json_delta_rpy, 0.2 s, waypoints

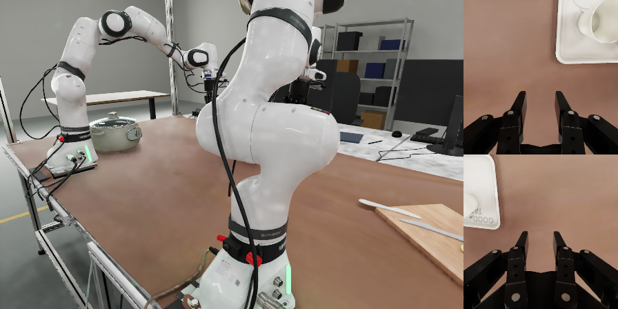R 596 -224 230, 2 13 -99, -18 -97 -13, 36. L 629 308 196, -6 -12 -99, -23 -96 13, 36. Camera -379 -819 469, 68 66 -33, 70 -72 0

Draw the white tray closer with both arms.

{"right": {"position": {"x": 15.1, "y": 36.7, "z": -17.7}, "rotation": {"roll": 0.9, "pitch": -0.3, "yaw": -1.5}, "grip": 0.41}, "left": {"position": {"x": 12.7, "y": -19.8, "z": -19.2}, "rotation": {"roll": -1.6, "pitch": -0.3, "yaw": 0.0}}}
